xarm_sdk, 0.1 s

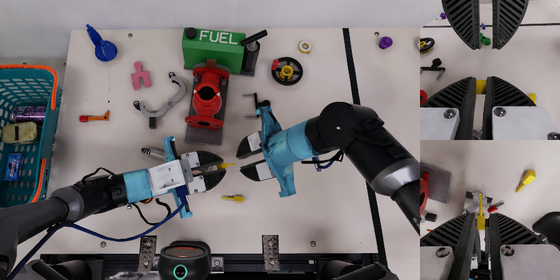R 234 -83 119, -1 49 -87, -96 -25 -13, 14. L 228 -28 91, 27 -90 -33, -96 -24 -13, 11. Camera 106 -15 709, 28 1 -96, 0 -100 -1
right.set_servo_cartesian([233.6, -83.4, 118.6, -171.7, 28.0, -71.7])
right.set_gripper_position(124)
left.set_servo_cartesian([228.0, -27.9, 91.4, -159.1, -69.1, -95.9])
left.set_gripper_position(96)

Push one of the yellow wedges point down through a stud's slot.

right.set_servo_cartesian([233.9, -83.5, 118.8, -171.6, 28.0, -71.7])
right.set_gripper_position(161)
left.set_servo_cartesian([229.5, -26.2, 92.5, -158.2, -68.8, -96.4])
left.set_gripper_position(0)
